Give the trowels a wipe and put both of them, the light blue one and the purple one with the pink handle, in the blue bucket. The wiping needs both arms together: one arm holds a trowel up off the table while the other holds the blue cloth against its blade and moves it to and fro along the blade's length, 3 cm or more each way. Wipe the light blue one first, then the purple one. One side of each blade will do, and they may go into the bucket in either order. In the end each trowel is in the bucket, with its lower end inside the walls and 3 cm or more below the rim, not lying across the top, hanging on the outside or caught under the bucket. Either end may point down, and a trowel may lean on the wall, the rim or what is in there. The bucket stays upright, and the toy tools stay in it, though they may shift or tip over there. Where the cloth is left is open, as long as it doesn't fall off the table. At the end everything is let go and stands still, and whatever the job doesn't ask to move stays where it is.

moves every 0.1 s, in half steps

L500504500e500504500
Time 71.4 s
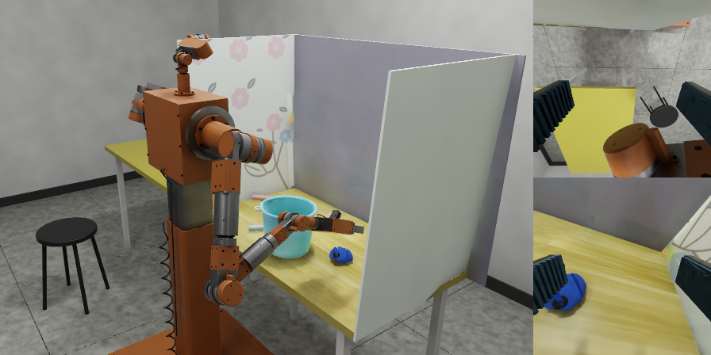C520 R573679627576537553564471429088e471675528 L432612794496600500421496439088e404606815

R499496502 L503518500499494502500e496516499
R500496503 L506536499495486504500e490532497
L504554498492480504500e484546495
L505570496492474507500e479560492
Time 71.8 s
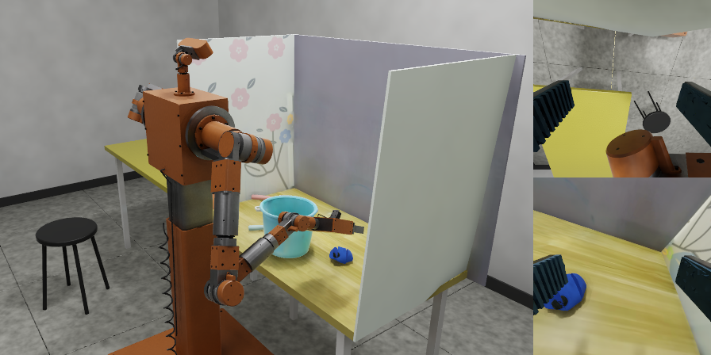C520 R573679627576537553564471429088e471675528 L433620793495600495429493430088e402613814

L504584495492470507500e474568488
L500598493491466508500e466580482
L494610491492464511500e459586477
L488620489493460512500e449590472
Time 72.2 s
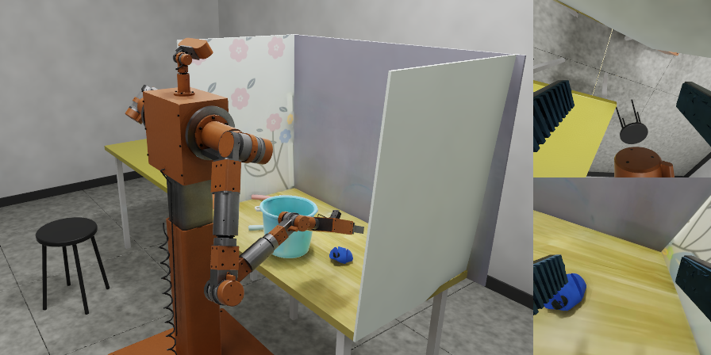C520 R573679627576537553564471429088e471675528 L434641792492599488451485414088e394629810

L480628487496458515500e439590468
L469632485498456516500e430588460
L457638481500456517500e420586453
L444638478502456517500e412580447
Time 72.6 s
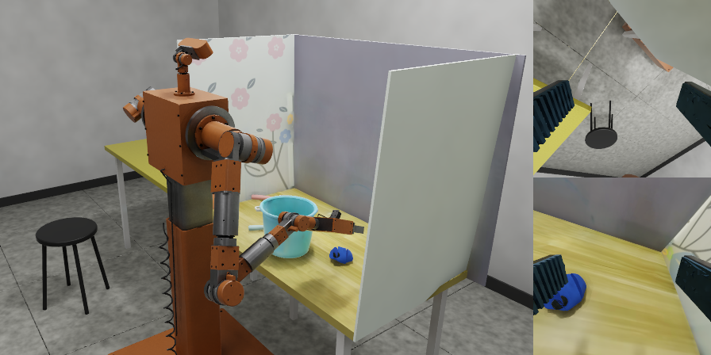C520 R573679627576537553564471429088e471675528 L428669788487598484484482403088e380647801

L431636476506456519500e404572441
L420632473507460520500e399560438
L410622473511462518500e395548437
L400614471513464520500e390536433
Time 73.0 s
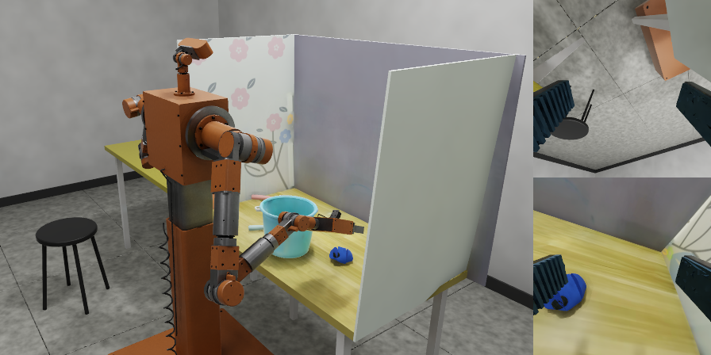C520 R573679627576537553564471429088e471675528 L412696784480597486518490402088e359659789

L393604466513470520500e393524433
L389588468514472518500e394510434
L387574468517476518500e398498437
L388562467517480518500e404490439
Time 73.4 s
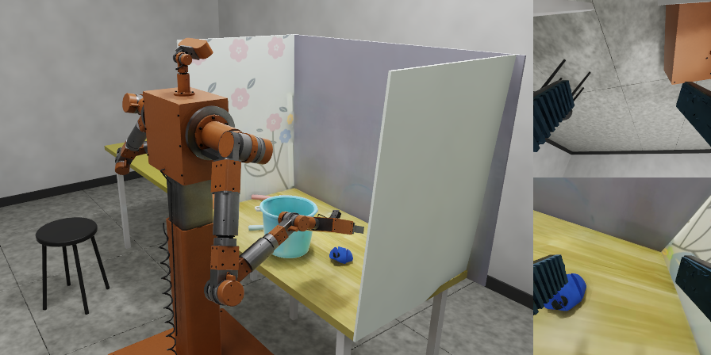C520 R573679627576537553564471429088e471675528 L391714778471596494539506408088e337661775

L391550469515482514500e408480442
L399538472516486512500e415472447
L407526474513490512500e428470456
L415520474512492511500e435468460
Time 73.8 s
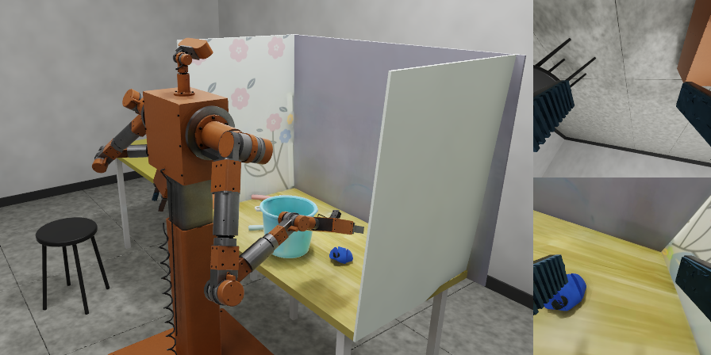C520 R573679627576537553564471429088e471675528 L371721773464593502548520414088e321656765

L425512480511494508500e443468466
L436506482510496507500e451468471
L449504485508496506500e464474478
L464502488505498504500e474480485
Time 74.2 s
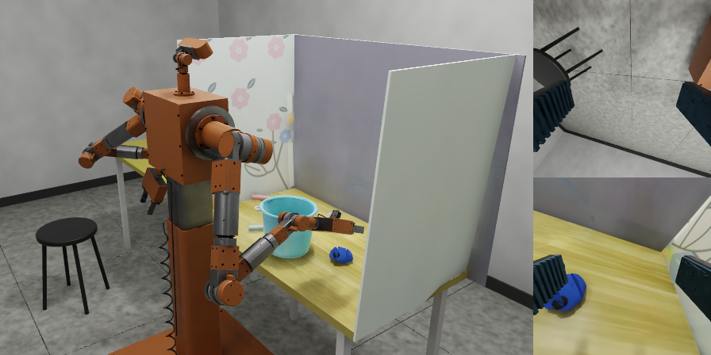C520 R573679627576537553564471429088e471675528 L360723770461592507550527418088e312651759

L478500493e486488492
L488500499e494494498
L494500501
L496500502
